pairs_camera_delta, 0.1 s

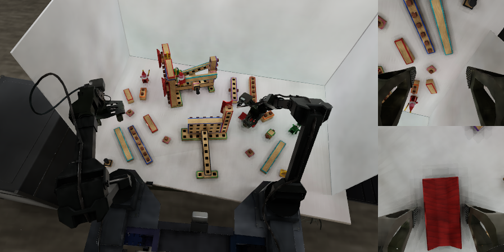R 298 -25 1151, -20 33 92, 70 -61 37, 66. L -302 -18 859, -5 34 94, -97 19 -12, 66. Camera 996, 1 -50 -87

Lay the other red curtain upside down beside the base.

R: position x=-3 y=-1 z=+1 rotation rx=+0.1 ry=-0.3 rz=-0.5 grip=+1 | L: position x=-2 y=+1 z=+4 rotation rx=-0.6 ry=+0.1 rz=+0.0 grip=+1
